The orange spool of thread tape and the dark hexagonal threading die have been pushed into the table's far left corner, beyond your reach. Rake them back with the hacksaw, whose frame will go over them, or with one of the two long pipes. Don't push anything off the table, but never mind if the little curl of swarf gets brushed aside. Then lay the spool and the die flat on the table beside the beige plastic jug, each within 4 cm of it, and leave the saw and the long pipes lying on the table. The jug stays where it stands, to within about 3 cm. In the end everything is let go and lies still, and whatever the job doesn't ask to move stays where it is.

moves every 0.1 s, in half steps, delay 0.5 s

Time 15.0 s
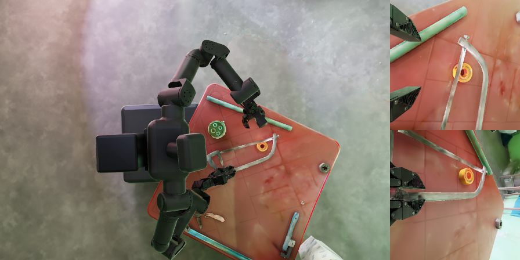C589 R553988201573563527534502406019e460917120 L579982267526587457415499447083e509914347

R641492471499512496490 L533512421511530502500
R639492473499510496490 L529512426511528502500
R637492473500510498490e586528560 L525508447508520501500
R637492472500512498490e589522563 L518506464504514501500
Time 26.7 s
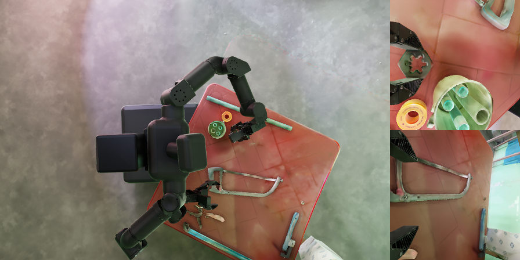C589 R532974169579561495490505401108e420892131 L550993253466593483453499588052e531904333

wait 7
L500518498
L500538498
L496544501
L494538503
L496522501500500500519
L496510501500500500519
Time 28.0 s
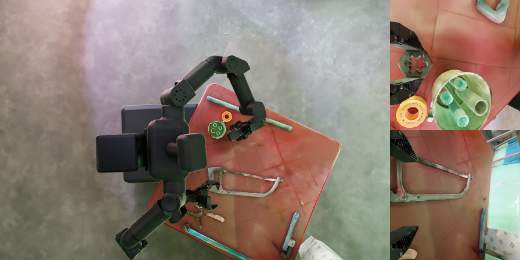C589 R532974169579561495490505401108e420891131 L549993253466593483456500590052e530904333

L498504500500500500517
L498504500502500500508
L498504500
L496504501
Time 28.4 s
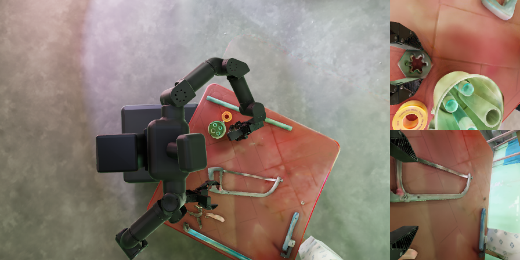C589 R532974169579561495490505401108e420891131 L549999253466593483456500590052e530907331

L498504502
hold
hold
L505484503
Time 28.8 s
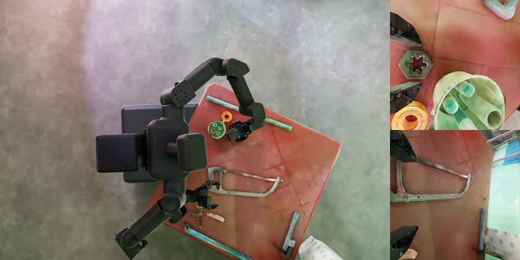C589 R532974169579561495490505401108e420891131 L549999253466593483456500590069e530907331

L509464505
L526438508498498500500
L536424510498494498500
L559428524500484498519
L575436535500476498519
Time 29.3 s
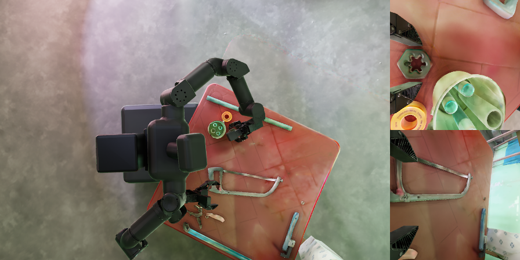C589 R532974169579561495490505401108e420891131 L549999254466593484456499590070e530906332

L580448541500474498528
L576454537500474498520
L556466529500480498518
L540474519500486498510
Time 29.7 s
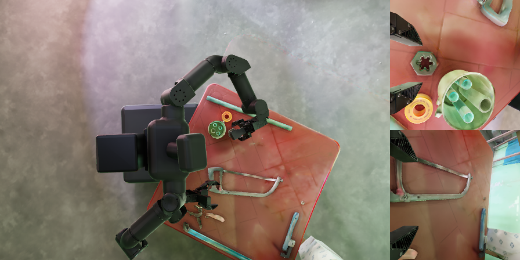C589 R532974169579561495490505401108e420891131 L553988256466592483453499588071e530902335

L518486509498494500505e496504503
L509492503e496508501
hold
hold
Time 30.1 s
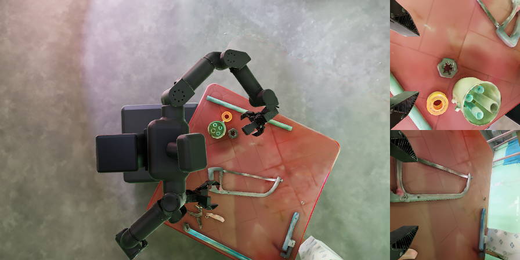C589 R532974169579561495490505401108e420891131 L567979263470593477439499579100e530898338

hold
hold
hold
hold
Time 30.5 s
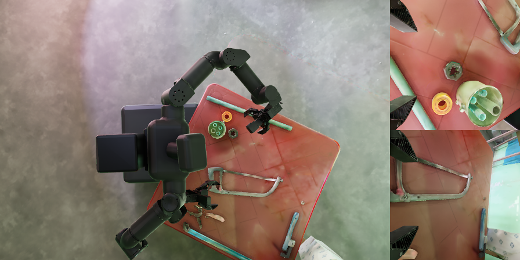C589 R532974169579561495490505401108e420891131 L571977265471592476435500576108e529897339

hold
hold
hold
hold
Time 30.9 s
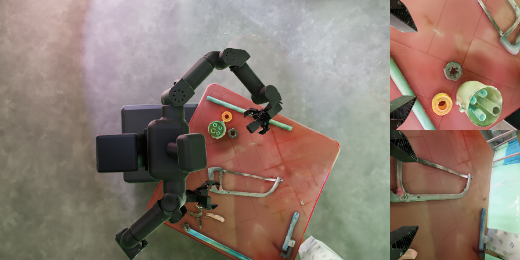C589 R532974169579561495490505401108e420891131 L571976265471592475435500576108e529897339

hold
hold
hold
hold
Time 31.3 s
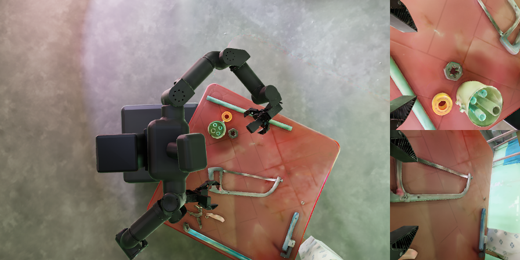C589 R532974169579561495490505401108e420891131 L571976265471592475435500576108e529897339

hold
hold
hold
